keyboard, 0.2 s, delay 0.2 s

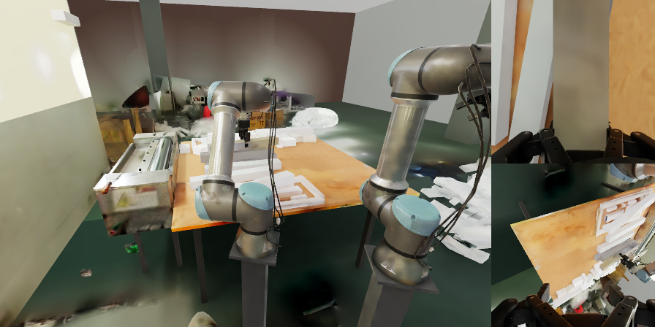R 831 165 879, -49 61 62, -85 -51 -17, 88. L -11 460 1414, 0 100 0, -39 0 92, 64. Camera 597, 0 39 92, 100 1 0

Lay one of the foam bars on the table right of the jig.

L> r11 x40
